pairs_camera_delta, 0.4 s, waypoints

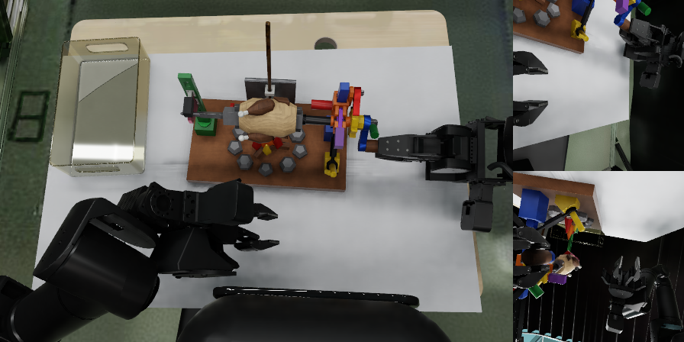R 208 -37 728, -100 -5 4, -3 -11 -99, 19. L 18 92 705, 76 19 62, -1 96 -28, 33. Camera 821, -6 -29 -96

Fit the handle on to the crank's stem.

R: position x=+3 y=-31 z=+17 rotation rx=+0.1 ry=+0.1 rz=+0.1 grip=-19 | L: position x=+0 y=+0 z=+0 rotation rx=+0.0 ry=+0.0 rz=+0.0 grip=+1
